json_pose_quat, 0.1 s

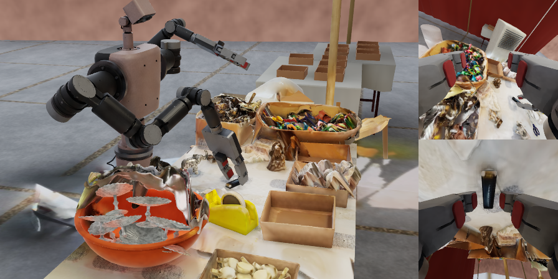R 448 32 27, 19 40 -90, -90 44 0, 60. L 345 483 406, 93 -2 -37, 11 -94 33, 106. Camera 951 -1677 846, -32 88 -34, 94 34 0
{"right": {"position": [0.448, 0.032, 0.027], "rotation": [0.190, -0.515, 0.827, 0.121], "gripper": 0.060}, "left": {"position": [0.345, 0.483, 0.406], "rotation": [0.108, 0.817, 0.139, 0.549], "gripper": 0.106}}

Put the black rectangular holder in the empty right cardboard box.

{"right": {"position": [0.448, 0.033, 0.025], "rotation": [0.191, -0.516, 0.826, 0.121]}, "left": {"rotation": [0.109, 0.816, 0.140, 0.549]}}
